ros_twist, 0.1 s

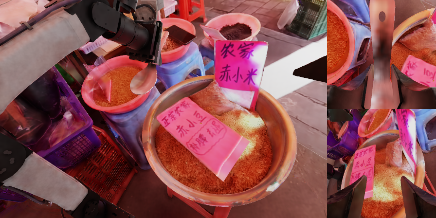R 461 -95 725, 27 95 -15, 74 -30 -60, 56. L 416 269 732, 66 -2 -75, -2 -100 0, 28. Camera 67 -2 1057, 47 41 -78, 42 -88 -20

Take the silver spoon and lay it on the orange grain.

right_twist: {linear: {x: 0.090, y: 0.047, z: -0.111}, angular: {x: 0.13, y: -0.23, z: 0.24}}
right_gripper: {position: 0.057}
left_twist: {linear: {x: 0.073, y: 0.260, z: -0.104}, angular: {x: -0.02, y: 0.25, z: 0.64}}
left_gripper: {position: 0.000}
